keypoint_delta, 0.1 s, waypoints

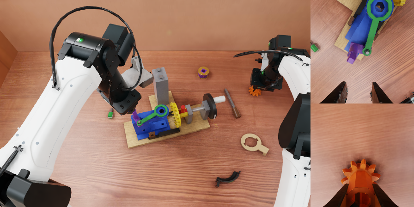R 364 711 464, 5 97 25, 97 1 -24, 24. L -107 508 281, 12 99 8, 71 -3 -71, 26. Camera 754, -5 87 49, 100 6 0

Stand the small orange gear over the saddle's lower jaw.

R501476497520500492474499506 L501500500501500497495500504
